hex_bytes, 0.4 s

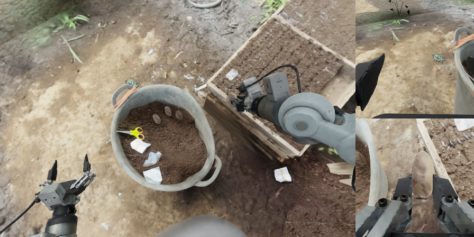R 215 564 294, -20 81 55, 93 -3 37, 20. L -344 549 70, -23 25 94, 97 2 23, 92. Camera 992, 0 94 35, 100 0 0

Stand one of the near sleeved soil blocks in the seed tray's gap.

74CACB79C6DD817987FFF800800800800800800000
